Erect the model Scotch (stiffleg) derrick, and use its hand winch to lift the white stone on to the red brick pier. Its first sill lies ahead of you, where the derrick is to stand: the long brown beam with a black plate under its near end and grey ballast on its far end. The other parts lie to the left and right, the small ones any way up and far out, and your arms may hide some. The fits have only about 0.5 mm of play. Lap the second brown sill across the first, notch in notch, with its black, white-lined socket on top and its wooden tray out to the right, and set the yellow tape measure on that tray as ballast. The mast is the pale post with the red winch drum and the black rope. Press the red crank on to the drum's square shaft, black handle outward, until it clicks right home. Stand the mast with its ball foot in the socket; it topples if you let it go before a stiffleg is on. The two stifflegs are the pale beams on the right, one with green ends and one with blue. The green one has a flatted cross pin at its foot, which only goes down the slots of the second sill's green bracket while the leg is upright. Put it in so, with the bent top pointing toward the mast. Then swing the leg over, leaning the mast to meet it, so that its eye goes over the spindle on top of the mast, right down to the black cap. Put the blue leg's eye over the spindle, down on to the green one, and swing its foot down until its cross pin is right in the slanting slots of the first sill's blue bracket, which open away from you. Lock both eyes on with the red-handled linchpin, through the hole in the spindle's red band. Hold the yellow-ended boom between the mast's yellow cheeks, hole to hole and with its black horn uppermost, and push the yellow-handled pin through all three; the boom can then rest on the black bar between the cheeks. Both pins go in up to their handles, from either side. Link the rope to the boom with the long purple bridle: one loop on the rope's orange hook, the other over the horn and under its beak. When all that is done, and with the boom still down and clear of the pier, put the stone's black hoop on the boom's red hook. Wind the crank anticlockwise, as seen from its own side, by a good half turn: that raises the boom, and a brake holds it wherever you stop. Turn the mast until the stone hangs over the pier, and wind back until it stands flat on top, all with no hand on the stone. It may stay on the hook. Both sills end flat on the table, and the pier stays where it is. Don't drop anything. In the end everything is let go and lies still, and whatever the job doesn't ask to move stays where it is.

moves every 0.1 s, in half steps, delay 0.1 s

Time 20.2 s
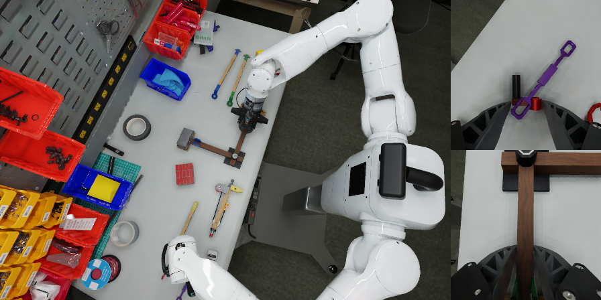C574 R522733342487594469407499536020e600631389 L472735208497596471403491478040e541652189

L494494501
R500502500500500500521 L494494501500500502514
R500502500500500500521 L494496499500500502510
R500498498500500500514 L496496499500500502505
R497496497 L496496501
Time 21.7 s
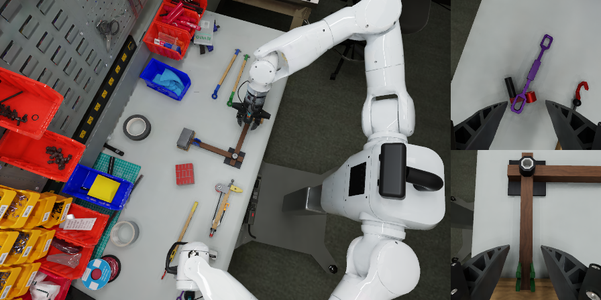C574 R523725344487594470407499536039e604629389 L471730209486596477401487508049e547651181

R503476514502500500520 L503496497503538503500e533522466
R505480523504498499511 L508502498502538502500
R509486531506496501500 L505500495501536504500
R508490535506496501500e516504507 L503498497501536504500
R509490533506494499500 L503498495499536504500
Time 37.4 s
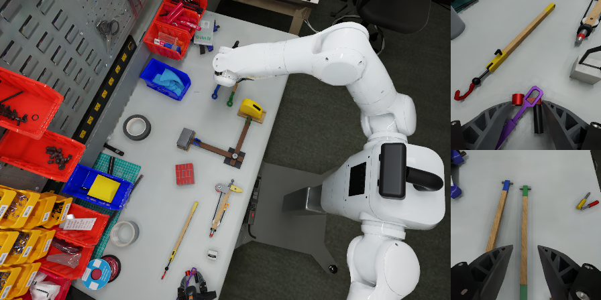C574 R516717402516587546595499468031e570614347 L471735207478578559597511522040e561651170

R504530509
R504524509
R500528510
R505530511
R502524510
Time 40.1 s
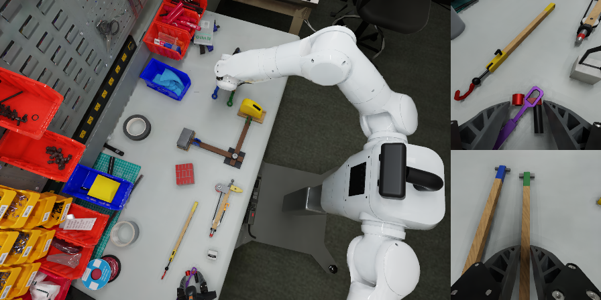C574 R517731406516587546595499469011e566621351 L471735207478578559597511522047e561651170

hold
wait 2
L502488491
L504474483
L502460473488508501474
L498452472476518501474
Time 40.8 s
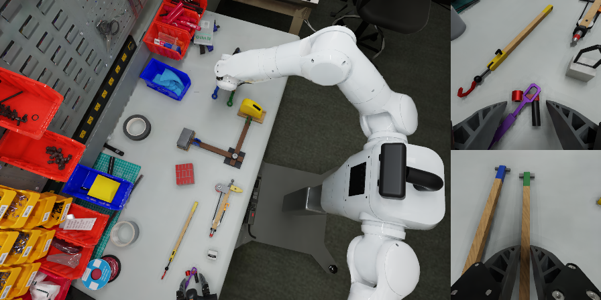C574 R517731406516587546595499469011e566621351 L473732204480579558597510520045e560650170

L483450481449540503486
L474458483427556504500
L469456497423562505500
L472462494425558503500
L481472498441544501500
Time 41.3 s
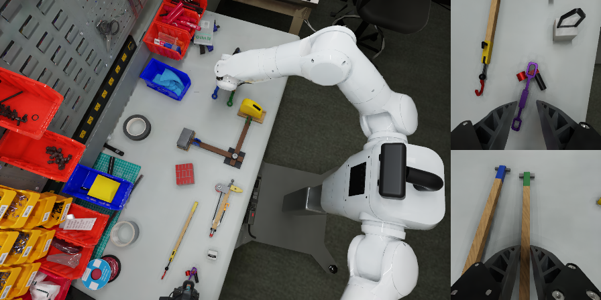C574 R517731406516587546595499469011e566621351 L469723197493599512596510473025e551638181

L487480499457534500500
L495490497479516499500
L498494502494504499500
hold
hold
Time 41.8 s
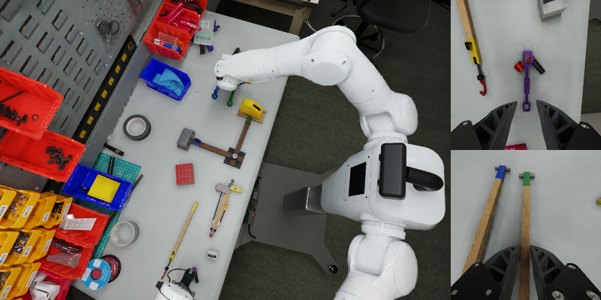C574 R517731406516587546595499469011e566621351 L467720197493599488589500454025e546632190

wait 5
L500518500
L498536498
L501544496
L501538496502502500500
L502532498
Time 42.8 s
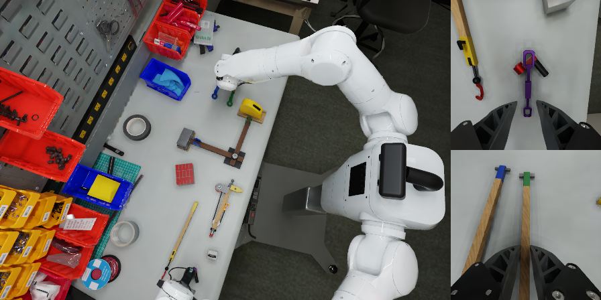C574 R517731406516587546595499469011e566621351 L466725197493599488588501453025e545634190

L503528495
L502518498e496498509
L501514496e496496509
L499512496
L498514498
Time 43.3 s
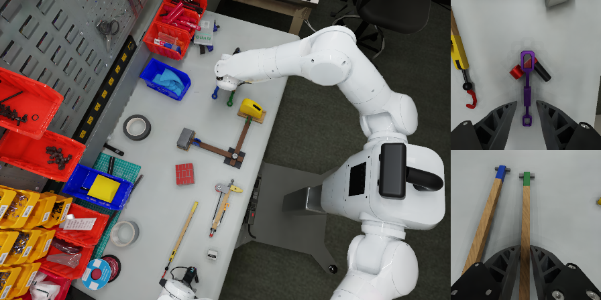C574 R517731406516587546595499469011e566621351 L466730196493599489588501453025e544634191

L500514500
L500512498
L500512498
L500510500500500500476
L500506500500500500476
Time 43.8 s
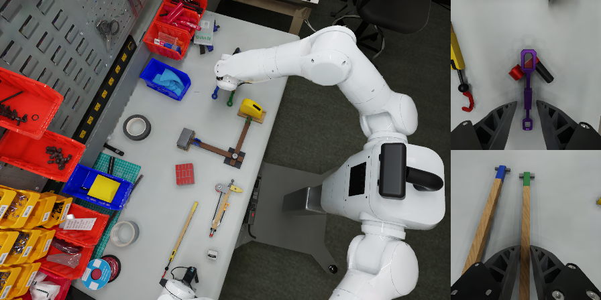C574 R517731406516587546595499469011e566621351 L466733196493599489588501453019e544635191

L500502500500500500489
hold
hold
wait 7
L500498500500500500524
L500494500500500500524
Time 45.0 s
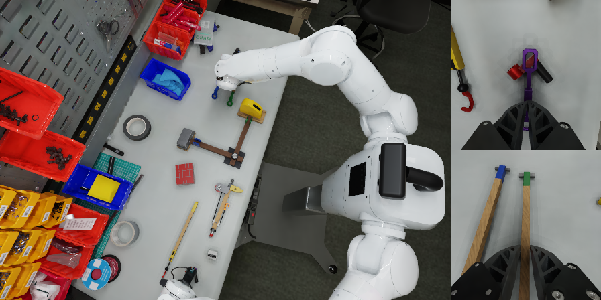C574 R517731406516587546595499469011e566621351 L466733196493599489588501453004e544635191

L500480502500500500517
L501466504
L500450508
L502440510
L498446509
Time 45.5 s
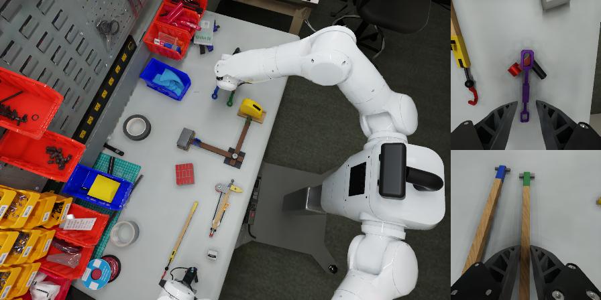C574 R517731406516587546595499469011e566621351 L467727196494599488588500453024e545633191

L497458507
L499476504e502482510
L497488503e500486510
L497494497
L498494500
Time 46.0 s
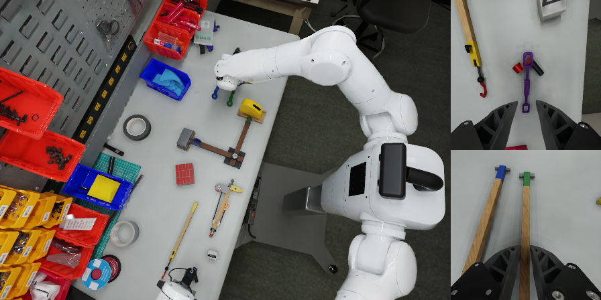C574 R517731406516587546595499469011e566621351 L467720197493599489588501453024e546629191

L498494502
L498494500
hold
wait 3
L497504497505502495500
L496508493512502491500
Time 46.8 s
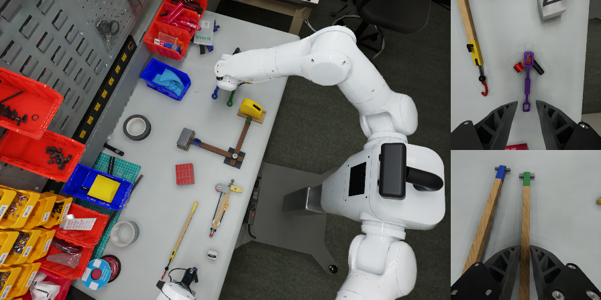C574 R517731406516587546595499469011e566621351 L467720198493599490588501452024e546629192

L493512489514502491500
L496512491510502492500
L497508495505500495500
L498506500
L500504502e499494504
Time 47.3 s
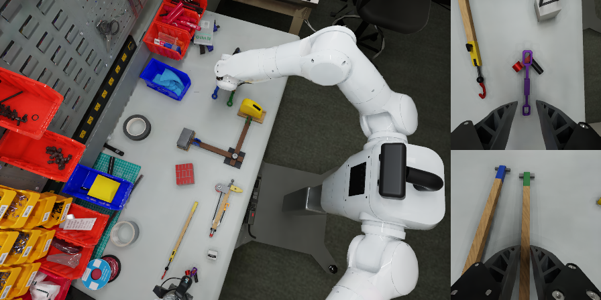C574 R517731406516587546595499469011e566621351 L466721196499600498587500451024e543634194

Le501492504
hold
hold
hold
hold
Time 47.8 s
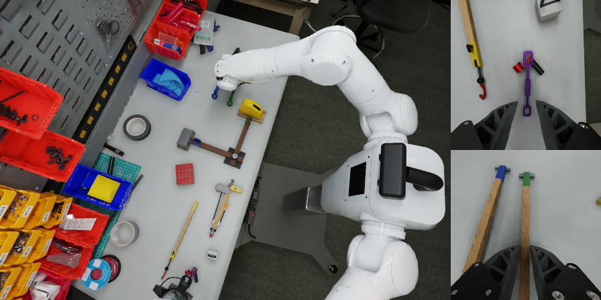C574 R517731406516587546595499469011e566621351 L466721196499600499587500451024e542633194

hold
hold
hold
hold
L498516500
L500532500
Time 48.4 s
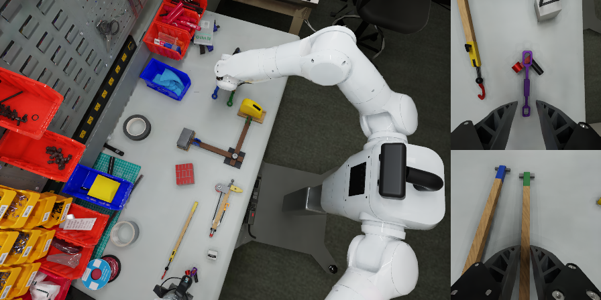C574 R517731406516587546595499469011e566621351 L466722196499600499587500451024e542633194

L505542497
L505538495
L505532493
L505528495
L503518495
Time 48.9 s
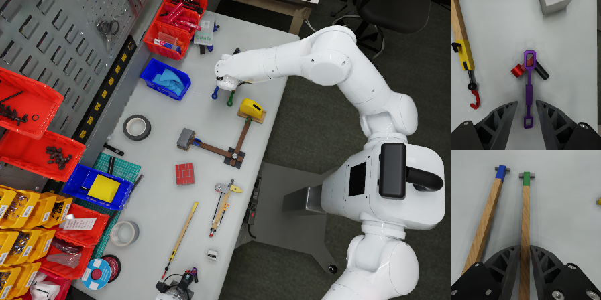C574 R517731406516587546595499469011e566621351 L466730197499600499587500451024e541636195

L503514495
L501516494e499496504
L503518495e497496507
L503512493
L500508498
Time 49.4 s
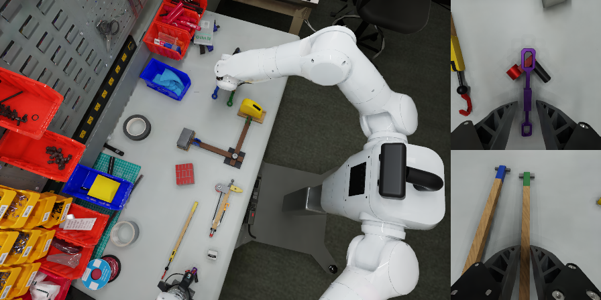C574 R517731406516587546595499469011e566621351 L466733196500600499587500451024e540636195

L500510500
L502510500500500500476
L502506498500500500476
L501502496500500500490
L501502496500500500491
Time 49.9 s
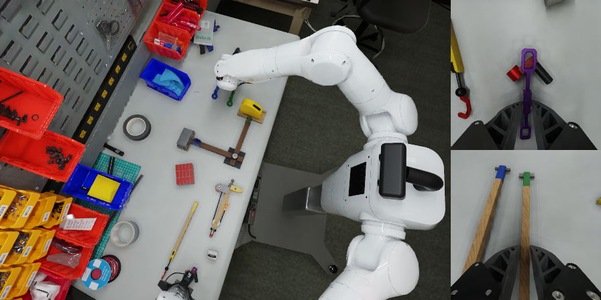C574 R517731406516587546595499469011e566621351 L466735196499600499587500451011e540636195

L501502496500500500491
L501502496
L501502496
L501502496
L501502496
L502502498
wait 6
L503488497
L503472497
L515468486497498503491
L528472479497496503491
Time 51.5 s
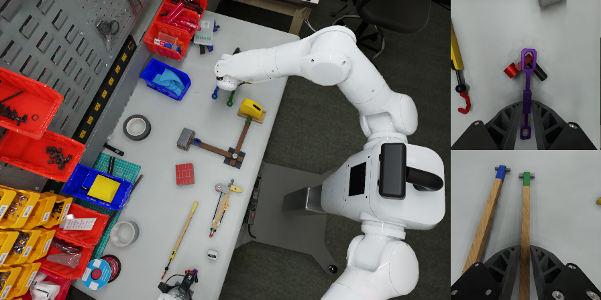C574 R517731406516587546595499469011e566621351 L467732195499600498587500451011e542635194

L541482472497496503491
L539488471495496503491
L532492478
L523498485498498502491
L519504485
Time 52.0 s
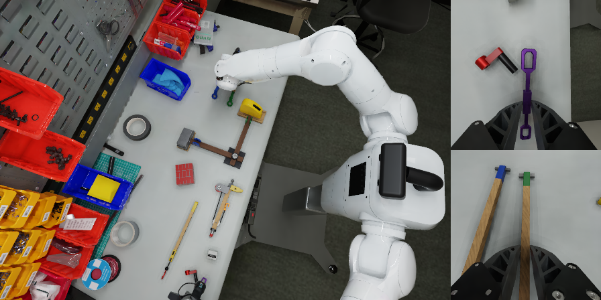C574 R517731406516587546595499469011e566621351 L476729188498600494589499454011e550630186

L518506490498498502491
L509504494
L504506499
L500510500
L500512500
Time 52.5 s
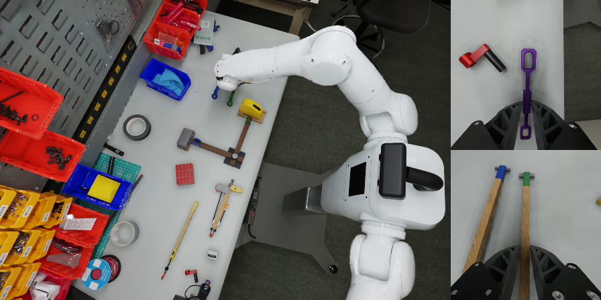C574 R517731406516587546595499469011e566621351 L479731186496600493589500455011e553630182

L502514500
L500510500
L500508500
L500506500
hold
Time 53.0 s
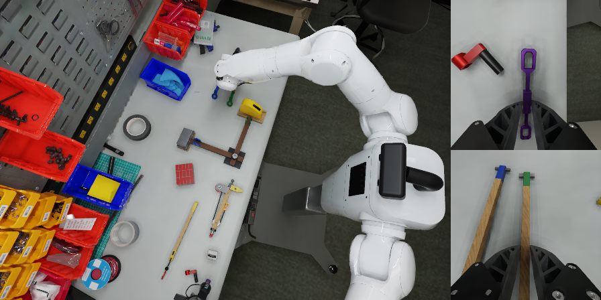C574 R517731406516587546595499469011e566621351 L479734186496600493589500455011e553630183

hold
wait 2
L500504500
L500508500
L500508500
L500508500
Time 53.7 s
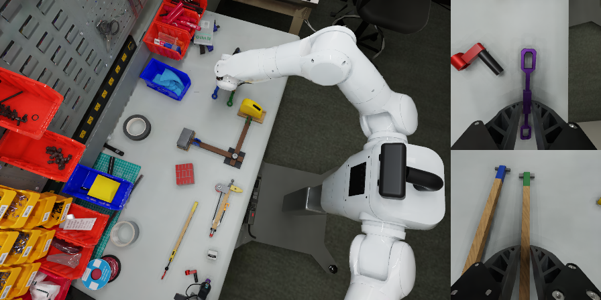C574 R517731406516587546595499469011e566621351 L479735186496600493589500455011e553631183

L500504500500500500517
L500502500500500500517
L500500500500500500512
hold
hold
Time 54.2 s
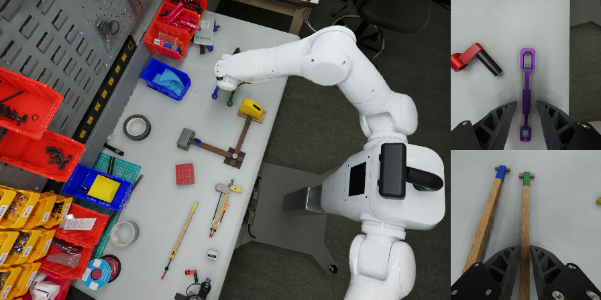C574 R517731406516587546595499469011e566621351 L479736186496600493589500455026e553631183

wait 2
L500486502
L500472502
L493462516518486500523
L489458531539472499523
L479466533551458501512
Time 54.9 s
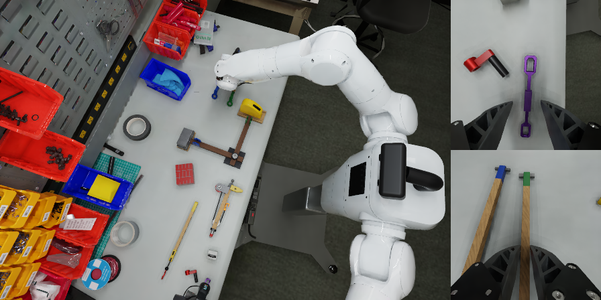C574 R517731406516587546595499469011e566621351 L479731189497600502592503461042e554631181

L480478537560452501500
L479482535566448500500
L480480537567446499500
L485488524549460499500
L491494516533474499500
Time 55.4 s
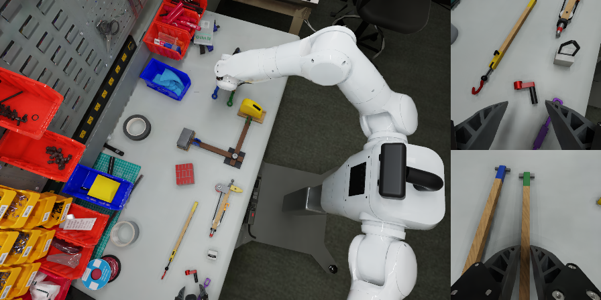C574 R517731406516587546595499469011e566621351 L473724200486585551599512509048e558641174

L494494512516486500500
L498498500504496501500
L498496502
L498496500
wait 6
L498518509
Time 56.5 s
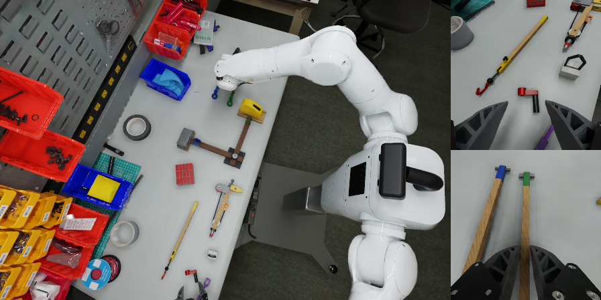C574 R517731406516587546595499469011e566621351 L473723201481579559598510518048e560644171

L496536517
L499532515
L501528514
L497526513
L499528515
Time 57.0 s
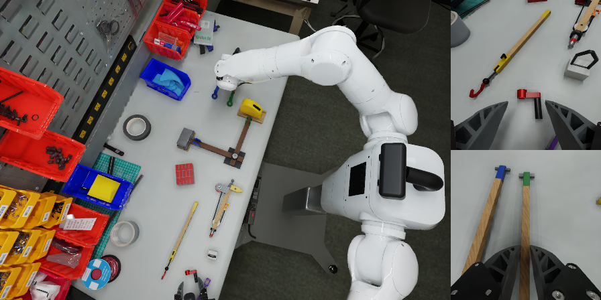C574 R517731406516587546595499469011e566621351 L471729204480579559598511519048e559645172

L499524513
L500516508
L501514506
L500514508
L500516508
